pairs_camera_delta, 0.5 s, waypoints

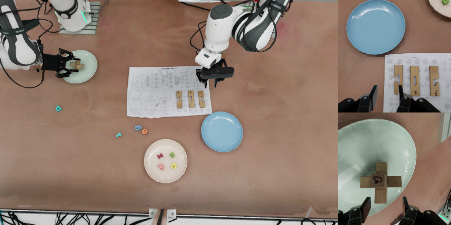R -466 -241 1107, 62 -8 78, 29 -90 -33, 57. L 185 -125 980, 5 58 82, -100 6 2, 40. Camera 1043, 0 -31 -95

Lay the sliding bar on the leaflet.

R: position x=-4 y=+4 z=+11 rotation rx=+0.2 ry=-0.9 rz=-0.3 grip=+1 | L: position x=-4 y=-1 z=+1 rotation rx=+1.0 ry=-0.2 rz=+0.4 grip=+1
